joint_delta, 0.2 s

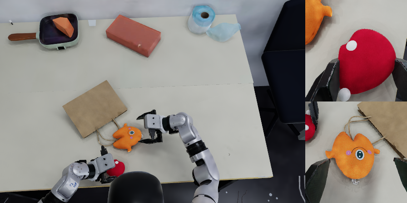R joints -60 -30 25 26 12 12 71, 336 0 82, 3 87 -49, 99 3 12, 80. L joints -16 62 -15 -35 -22 45 -48, 210 107 24, 18 -62 -77, -96 -29 1, 58. Camera 9 -31 983, 44 -2 -90, -6 -100 -1

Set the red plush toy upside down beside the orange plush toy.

R482516517544491480507501 L500500500500500500500524
